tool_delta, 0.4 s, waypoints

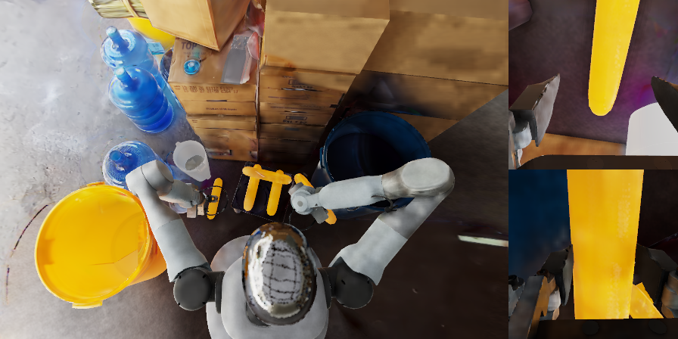R 252 1149 240, 30 93 22, -75 37 -54, 47. L -254 1428 295, 18 97 18, -98 16 10, 75. Camera 1565, -1 95 31, 100 1 0

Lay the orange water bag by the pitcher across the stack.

R500500500500500500455 L503516521501500508501
